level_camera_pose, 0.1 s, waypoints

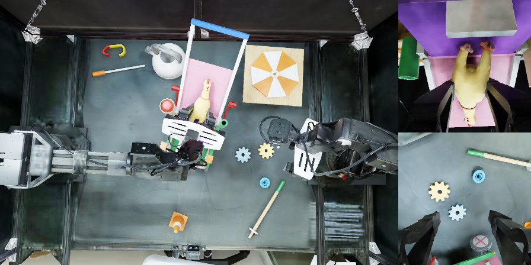R 261 676 -16, -16 96 -24, -37 -28 -88, 59. L 15 648 118, 19 74 65, -96 -1 29, 29. Camera 855, 2 100 8, 100 -2 0
R565669246484596476463472412059 L504662279519574565404499529029

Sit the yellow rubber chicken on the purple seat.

R564687249497599489473489404060 L504662280518574565404499528024
